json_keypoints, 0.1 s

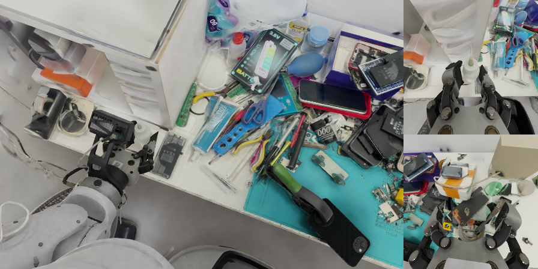R 448 -241 159, 78 13 -62, 15 -99 -2, 121. L 225 406 98, 90 6 -43, 8 -100 2, 35. Camera 82 204 725, 29 15 -95, 44 -90 -1
{"right": {"points": [355.0, -256.4, 233.1, 437.9, -171.5, 160.4, 458.6, -310.5, 157.6]}, "left": {"points": [116.9, 398.6, 149.9, 227.0, 378.9, 98.6, 222.8, 433.4, 97.7]}}

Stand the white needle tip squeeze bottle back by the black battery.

{"left": {"points": [120.4, 415.2, 135.6, 229.0, 421.8, 84.0, 225.8, 441.6, 83.8]}}
